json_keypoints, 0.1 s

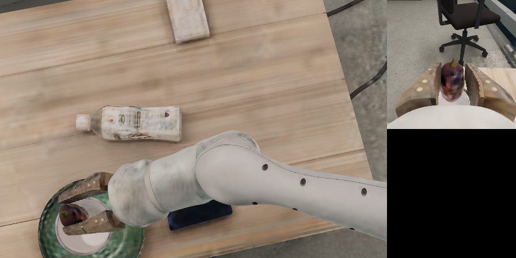R 397 147 271, 2 93 -38, 100 -2 0, 39. Camera 243 -11 1242, 24 -6 -97, -25 -97 0
{"arm": {"points": [395.3, 36.1, 316.1, 367.9, 147.6, 270.6, 427.0, 146.5, 270.7]}}

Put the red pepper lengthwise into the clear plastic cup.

{"arm": {"points": [395.6, 37.9, 303.7, 381.4, 149.4, 258.7, 413.5, 148.9, 258.7]}}
